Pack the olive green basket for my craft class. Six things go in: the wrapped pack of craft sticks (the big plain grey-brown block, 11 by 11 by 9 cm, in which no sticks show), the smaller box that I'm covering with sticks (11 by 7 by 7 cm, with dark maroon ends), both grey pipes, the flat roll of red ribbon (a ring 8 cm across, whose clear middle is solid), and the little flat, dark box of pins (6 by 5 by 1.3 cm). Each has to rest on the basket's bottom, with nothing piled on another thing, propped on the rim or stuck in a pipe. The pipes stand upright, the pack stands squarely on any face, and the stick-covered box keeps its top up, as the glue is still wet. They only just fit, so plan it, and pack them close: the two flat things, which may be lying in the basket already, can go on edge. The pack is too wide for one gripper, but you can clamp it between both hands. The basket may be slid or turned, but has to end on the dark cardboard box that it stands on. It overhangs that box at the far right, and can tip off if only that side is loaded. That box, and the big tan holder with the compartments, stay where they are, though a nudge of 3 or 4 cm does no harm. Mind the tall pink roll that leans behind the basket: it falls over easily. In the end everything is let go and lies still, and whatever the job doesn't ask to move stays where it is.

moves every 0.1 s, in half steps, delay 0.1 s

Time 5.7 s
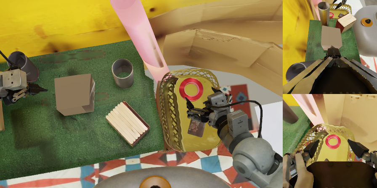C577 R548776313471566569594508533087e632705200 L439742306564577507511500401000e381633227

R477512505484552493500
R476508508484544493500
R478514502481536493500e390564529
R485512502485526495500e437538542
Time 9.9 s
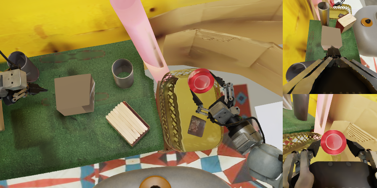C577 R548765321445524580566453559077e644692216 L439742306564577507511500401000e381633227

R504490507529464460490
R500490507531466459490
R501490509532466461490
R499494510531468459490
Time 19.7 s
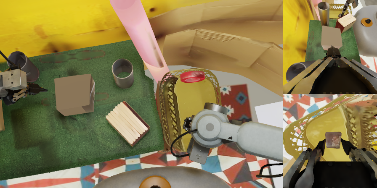C577 R548793288505599513404501530048e630698254 L439742306564577507511500401000e381633227

R501462497
R491458501494508509490
R483468503487518520490e521468508
R482470509480530529490e531460500
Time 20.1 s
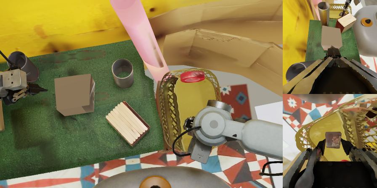C577 R546788286501600508406498533048e632695254 L439742306564577507511500401000e381633227

R481466512477536531490
R481464514475538532490
R480466510474538533490
R483468511474538533490
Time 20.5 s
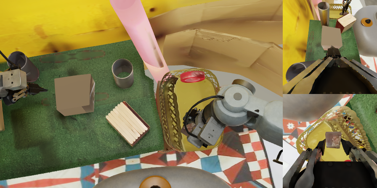C577 R541781285477597492419486557048e638689251 L439742306564577507511500401000e381633227

R482468509474538533490
R482468509474538533490
R482468509474538533490
R484470508472538534490
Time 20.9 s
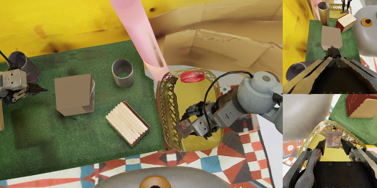C577 R536774286450585483442482580048e643686245 L439742306564577507511500401000e381633227

R483470506472538534490
R484472505474538533490
R483470503474538533490
R485474502476532529490
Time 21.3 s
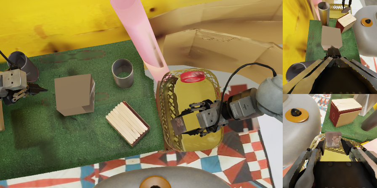C577 R531767286426565485470489595048e646684238 L439742306564577507511500401000e381633227

R487480501478528525490
R490486504485520517490
R496492500490514511490
R498492504495508508490
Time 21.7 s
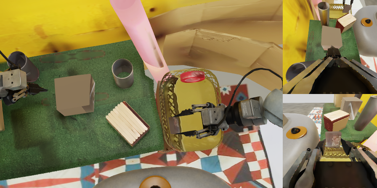C577 R528763286414550491489499599048e647683234 L439742306564577507511500401000e381633227

hold
R502498503
hold
hold
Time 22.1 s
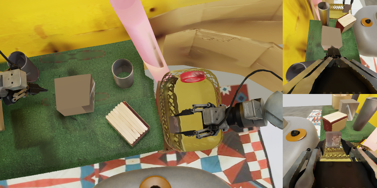C577 R528763286413548492491500600048e647684233 L439742306564577507511500401000e381633227

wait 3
R500518500
R497534499500498500490
R495550496
R493556497
R496562498
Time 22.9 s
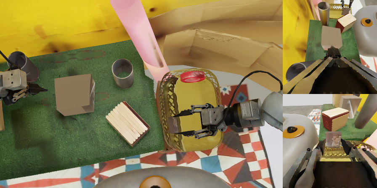C577 R528769287413548491490499599048e645688233 L439742306564577507511500401000e381633227

R495566496
R496560498
R496552498
R497538499
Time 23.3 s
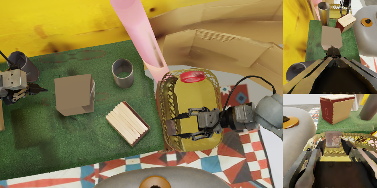C577 R527781286413548491490500599048e641694234 L439742306564577507511500401000e381633227

R496530498
R494518499
R496512498
R497506499
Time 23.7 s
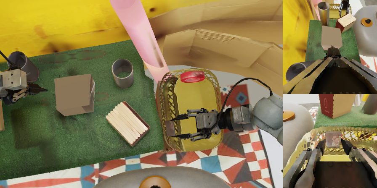C577 R527786286413548491490500600048e639697234 L439742306564577507511500401000e381633227

R497504499
R496502498
R496500498
R496500498
R496500498
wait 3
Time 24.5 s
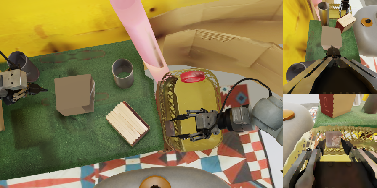C577 R527786286413548491490500600048e638697235 L439742306564577507511500401000e381633227

hold
R500500500500500500514
R500500500500500500511
R500500500500500500508
hold
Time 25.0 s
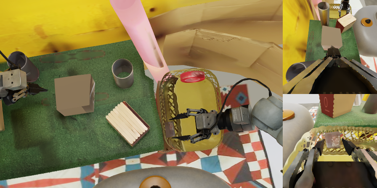C577 R527786286413548491490500599057e639697235 L439742306564577507511500401000e381633227

hold
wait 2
R507482500
R515464502
R529438505
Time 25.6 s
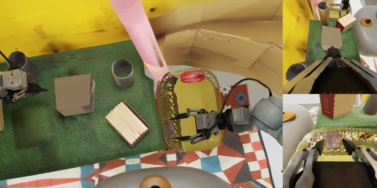C577 R527784286413548491490500599057e640696234 L439742306564577507511500401000e381633227

R534422505
R501428516511492491492 L500500500500500500514
R465444527517484482492 L500500500499500503509
R425426542528474480479 L500500500500500504513
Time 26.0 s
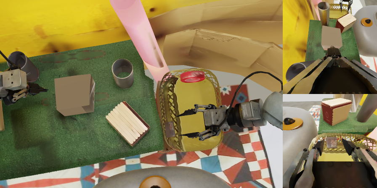C577 R530773288416554490487498599054e644688235 L439742306563577507511500401005e381633227

R409416550536466478483 L503498501500500504507
R393408548540462482474 L502500499498500504512
R389414541540462484481 L500500500499500506509
R385428535542466488475e418538592 L500500500499500506513
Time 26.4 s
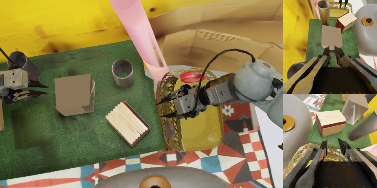C577 R513758297429569487463478590028e636692250 L439742306561579507511500401018e381632227

R379436533541466491484e408534591 L500500500500500504509
R375446527539468490482 L498502501499500506513
R375452531540472489490 L498500501499498506510
R391466526535478488500 L501500502499500506514
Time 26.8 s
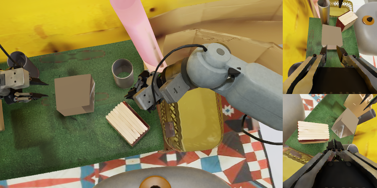C577 R489747304438578494441459570002e617698268 L439742306559580507511500401031e381631227

R406474523528482487500 L500500500499500506510
R436484519520486490500 L498500501500500507513
R456488516514490491500 L501500502501500506509
R483498511506496494500 L501500502499500503506
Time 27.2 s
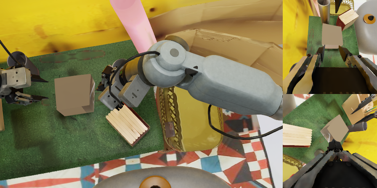C577 R472741308444583502431452553000e601696282 L439742306557582507511500401046e381631227

R493500504
R504504502
R504502502
hold
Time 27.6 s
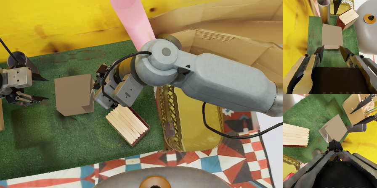C577 R470741309445584503429452552000e598695284 L439742306556582506511500401050e382630228

hold
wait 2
R500522500 L500522500
R500544500 L502542499
R501562497 L501556497
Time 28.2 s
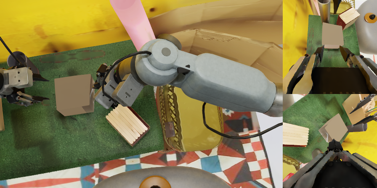C577 R470743309445584503429452552000e598696283 L439745306556583506511500401050e382631229

R500564496 L501558497
R498550497 L499546498
R498536497 L500534500
R492520498 L505518504
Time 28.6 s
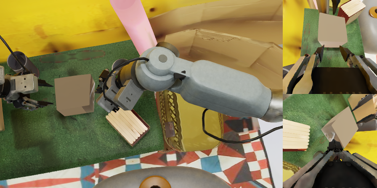C577 R470754309446584503429452552000e598699281 L440755305556583506511499401050e383633234

R487514499 L511510503
R485504498 L515504505
R485502498 L515502502
R490500499 L510500501
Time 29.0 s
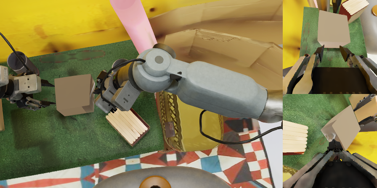C577 R468756309446584503429453552000e596700281 L441757306556583506511500401050e384634236

R494500501 L507498500
L507498500
L507498500
R496498498 L507498500
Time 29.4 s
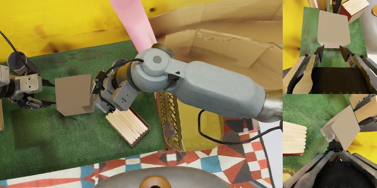C577 R468757309446584503429453552000e595700281 L441757306555583506512500401050e384634236

R496498498 L507498500
R497498499 L506498499
R496498498 L506498499
R496498498 L504498500
R497498499 L504498500
R494498499 L506498499
R494498499 L506498499
R494498499 L506498499
R496498498 L506498499
R490474495 L513474494
R489450490 L515452490
R492418479 L521426480
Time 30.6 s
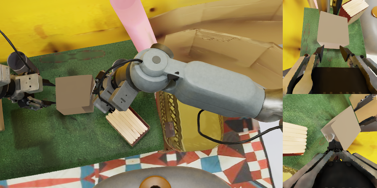C577 R468755309447585503429454553000e595699282 L442755306555583506512500401050e383633234

R496402467 L528412469
R510396456501498506500 L543406459
R521394451501498506500 L557404455
R540424458503496505500 L574434463
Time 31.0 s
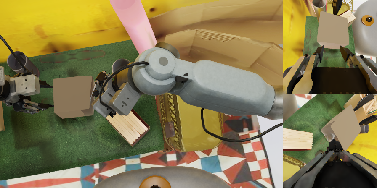C577 R471739303448585503429454554000e598695283 L445739300554584506513499401050e380632221

R550454471503496505500 L584462476502504496500
R556472472e570472480 L587474476501504494500
R558478476e574470475 L587478481501506494500
R562484478502500503500 L589484484502506496500
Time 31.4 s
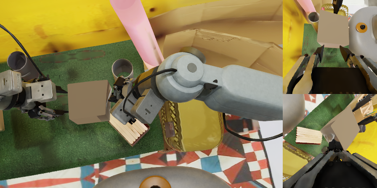C577 R483732298447585503429454553000e610690280 L457733295554584507513499401050e379631218

R562488478 L588488482
R562490478 L587490481
R563490480 L586490484
R562490478 L586490484500504496500
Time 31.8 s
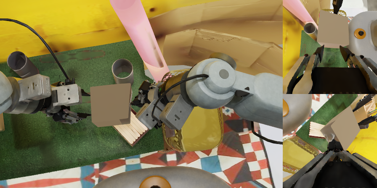C577 R498732296448585504429454554000e625686272 L472732293554584507512500401050e381628225

R560490479 L586490484500504496500
R560490479500500504500 L585490485
R560490479 L584490483501506497500
R562490478 L584490483501506497500
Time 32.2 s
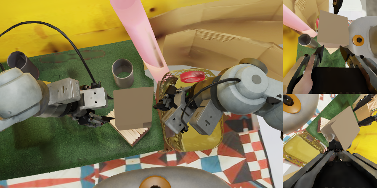C577 R513732293448585505430454554000e638679260 L487732291554584506511499401050e385626235

R561490481 L585492485
R561490481 L585492485
R561490481500500504500 L585492485
R561490481 L585490485502504496500
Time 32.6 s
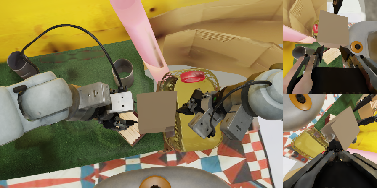C577 R528732291447585505430453554000e648668246 L502732289554584505511499401050e391624247

R558490480 L582490484502506496500e549480564
R558494480499500503500 L582494484501506497500e558478565
R559498482 L583498486
R558500483 L583498486
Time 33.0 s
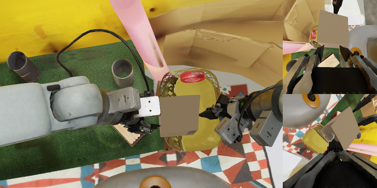C577 R543732288447585505430453554000e655654232 L516732286554584505509500400050e401622260

R549518484499502506500 L574516487
R541534486 L566530489501504494500e559512557
R535538485 L558534487499502494500e558512551
R515520490 L540518492
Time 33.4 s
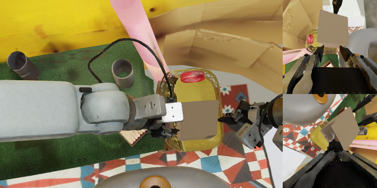C577 R555737286447585506431453555000e656643223 L528738284554584504508500400051e411625271

R503518493 L527518495
R498522497 L522522498
R496522493 L521524496
R492518495 L518520498
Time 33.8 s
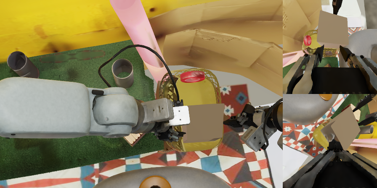C577 R558743285447585506431453555000e656642222 L532743283555584504508499400051e416628276

R489512497 L518516498
R486508497 L518510498
R486504497 L516508499
R483504496 L516506499
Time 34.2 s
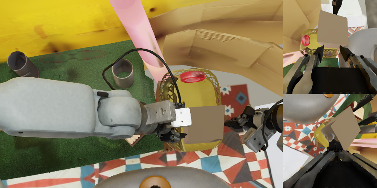C577 R560747285448585506431454555000e656643223 L533748283554584504508499400051e419631278

R483502496 L516506499
R483502496 L518504498
R482500497 L516502499
R480496498 L514496500
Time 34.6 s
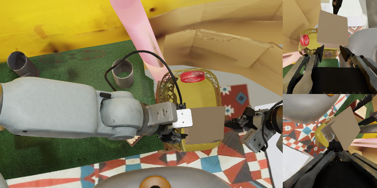C577 R560750284448585506431454556000e656643224 L534750283554584504508499400051e420633280

R480492498 L514494500
R480490498 L514492500
R479490497 L514492500
R479490497 L514492500
R479488497 L514492500
R479488497 L514490500
R479488497 L514490500
R479488497 L514490500
R479488497 L514490500
R479488497 L514490500
R479488497 L514490500
R480516494 L516518495
R481544488 L516546492
R481560481 L517562485
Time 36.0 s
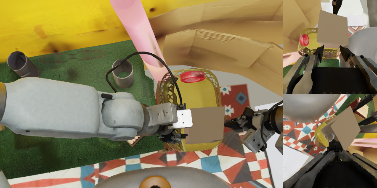C577 R561753284448585506430454555000e656645225 L534754283554584504508500400051e421635281

R482554486 L518556487
R480544487 L517546489
R479520492 L516522495
R480514494 L517516497
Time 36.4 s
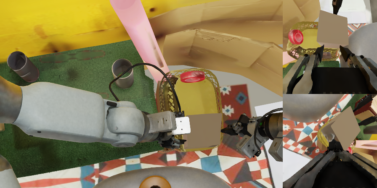C577 R561765282448585505431454555000e656650227 L535765280554584504508499400051e424644283

R479516497 L516518499
R478518495 L515520498
R477512498 L515514498
R477508498 L516510499e503522501
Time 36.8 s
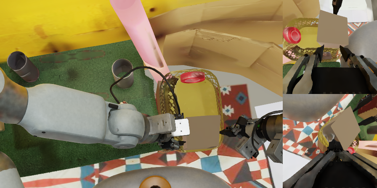C577 R561770281448585506431454555000e656653229 L535770280554584504508499400051e426648284

R477502498 L516504499e500518500
R477498498 L516500499
R476500499 L517500501
R476502499 L517502501
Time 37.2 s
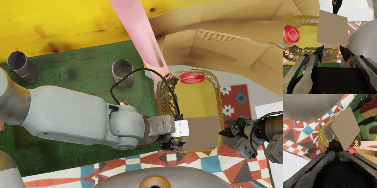C577 R561773281448585505431454555000e656655229 L535773280554584504508499400051e426650284

R476502499 L517502501
R476498496 L516498499
R475492494500498507500 L515496498
R475490494500498507500 L514496496
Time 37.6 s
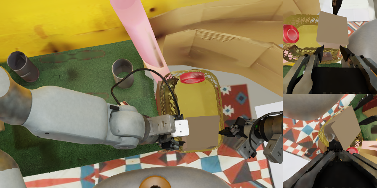C577 R562775282448585506431454555000e655656230 L535775280554584504509499400051e426652284

R475490494499498506500 L514494496
R475490494 L512494497
R475490494500498507500 L512494497
R475490494500500507500 L512494497
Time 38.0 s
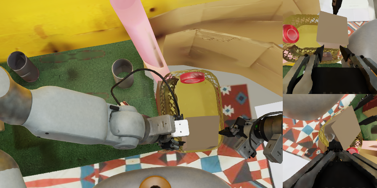C577 R562775282448585506430454555000e655656230 L535775280554584504509500400051e426652284

R475490494500500507500 L512494497
R475490494 L512494497
R475488494 L512494497
R475488494 L512494497
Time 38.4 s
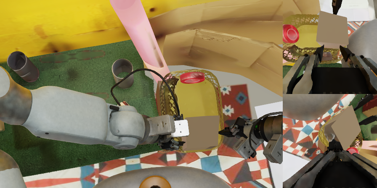C577 R561775282448585506431454556000e655656230 L535775280554584504508500400051e426652284

R475488494 L512494497
R475488494 L512494497
R486492497 L502494499
R497496499 L490494499
R509484499 L483484499
R522474498 L478474499
R526446500 L474448504
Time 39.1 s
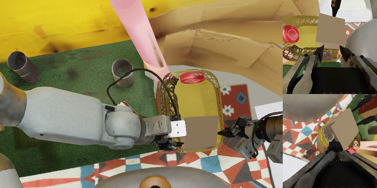C577 R562773281445583505432452555000e656654229 L534772279556582503508499400051e423649282

R520420502 L476424503
R490438506507484493514 L458436517503492501500
R464470506511470488512 L433464528503486501500
R422476507515458486530 L395478543502474503509
